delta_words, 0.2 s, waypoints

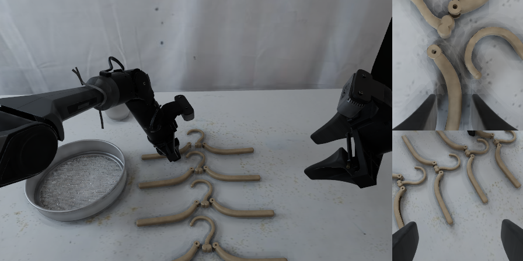R 193 301 303, -58 75 30, 41 -5 91, 78. L -60 470 481, 32 94 12, 37 0 -93, 29. Camera 485, 0 64 77, 100 1 0

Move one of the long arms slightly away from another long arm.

R open 2 L right 4 away 2 cw 1 tipright 1 close 29
